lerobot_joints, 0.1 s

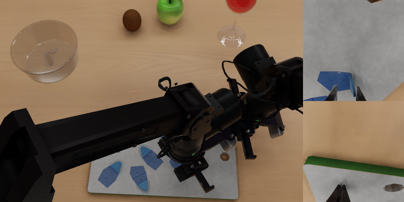R joints 22 104 66 -41 -18 107, 309 -116 24, 1 36 -93, -99 -11 -5, 0. L joints -57 121 95 -64 -2 5, 229 -27 36, 0 2 -100, -87 -49 -1, 20. Camera 3 2 722, 48 4 -88, 2 -100 -4
{"right_j1.pos": 22.3, "right_j2.pos": 103.6, "right_j3.pos": 66.2, "right_j4.pos": -41.5, "right_j5.pos": -17.9, "right_j6.pos": 106.8, "right_grip.pos": 0, "left_j1.pos": -56.6, "left_j2.pos": 121.1, "left_j3.pos": 95.4, "left_j4.pos": -64.1, "left_j5.pos": -2.4, "left_j6.pos": 4.8, "left_grip.pos": 23}

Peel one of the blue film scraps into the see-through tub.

{"right_j1.pos": 22.9, "right_j2.pos": 105.4, "right_j3.pos": 65.6, "right_j4.pos": -39.6, "right_j5.pos": -16.6, "right_j6.pos": 106.7, "right_grip.pos": 0, "left_j1.pos": -56.8, "left_j2.pos": 120.9, "left_j3.pos": 95.0, "left_j4.pos": -63.9, "left_j5.pos": -1.5, "left_j6.pos": 5.2, "left_grip.pos": 21}
